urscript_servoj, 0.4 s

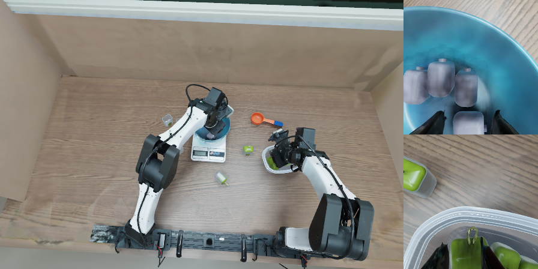R joints -6 88 49 -26 -18 -33, 343 -243 92, 44 26 -86, 50 -87 -1, 23. L joints -27 128 106 -49 7 17, 448 -1 98, 25 -26 -93, -71 -71 1, 35. Camera -18 32 928, 46 3 -89, 5 -100 0
servoj([-0.1003, 1.5359, 0.8557, -0.4498, -0.3070, -0.5704]) # right
rq_move(191) # right
servoj([-0.4685, 2.2294, 1.8573, -0.8545, 0.1257, 0.2885]) # left
rq_move(158) # left

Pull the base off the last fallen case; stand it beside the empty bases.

servoj([-0.0711, 1.3798, 0.8519, -0.5508, -0.3175, -0.5524]) # right
rq_move(190) # right
servoj([-0.4534, 2.1560, 1.9206, -0.9486, 0.1371, 0.3144]) # left
rq_move(157) # left
